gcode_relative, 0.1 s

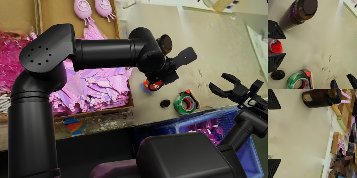R 379 -570 156, 73 36 -58, 46 -89 3, 108. L 377 -249 209, 26 -55 -79, -90 -43 1, 34. Camera 152 196 859, 21 -38 -90, -9 -92 37

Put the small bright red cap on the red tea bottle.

T2 G91 G1 X1.2 Y-0.1 Z1.8 A-0.1 B-0.1 C0.1 S16.7
